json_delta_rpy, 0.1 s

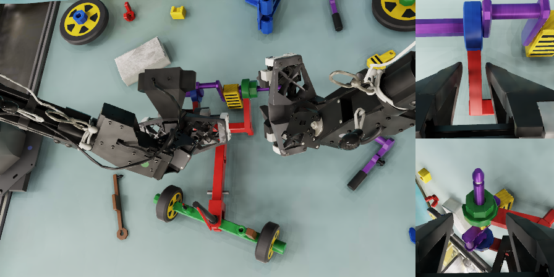R 76 -96 79, 58 52 -63, -73 -2 -68, 46. L 56 37 37, 67 4 -74, 4 -100 -2, 20. Camera -244 -205 707, 34 29 -89, 10 -96 -27

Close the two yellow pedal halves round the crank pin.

{"left": {"position": {"x": -2.4, "y": -0.1, "z": 2.3}, "grip": 0.31}}
